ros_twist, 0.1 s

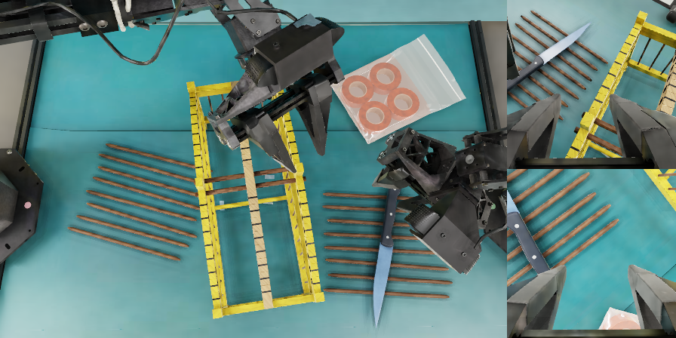R -1 -185 138, 0 40 -91, 55 76 34, 45. L 21 -53 243, -67 -45 -59, -57 82 2, 36. Camera -135 6 694, 29 1 -96, 0 -100 -1

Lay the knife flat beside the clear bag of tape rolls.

right_twist: {linear: {x: -0.008, y: -0.081, z: -0.089}, angular: {x: -0.97, y: -0.15, z: 0.77}}
right_gripper: {position: 0.042}
left_twist: {linear: {x: 0.068, y: 0.020, z: -0.118}, angular: {x: -0.20, y: 0.56, z: -1.01}}
left_gripper: {position: 0.032}
